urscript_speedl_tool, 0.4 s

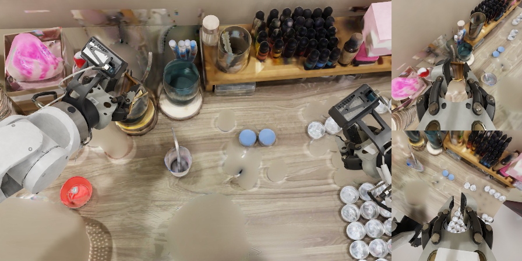R 253 800 247, -38 76 52, 81 0 59, 15. L -124 812 353, 48 54 69, 78 9 -62, 25. Camera 1032, 0 95 31, 100 0 0

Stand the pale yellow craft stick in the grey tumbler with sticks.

speedl(in_tool([0.000, 0.000, 0.000, 0.00, 0.00, 0.00]), a=5) # right
rq_move(225) # right
speedl(in_tool([0.007, -0.099, 0.065, 0.11, 0.41, -0.15]), a=5) # left
rq_move(223) # left
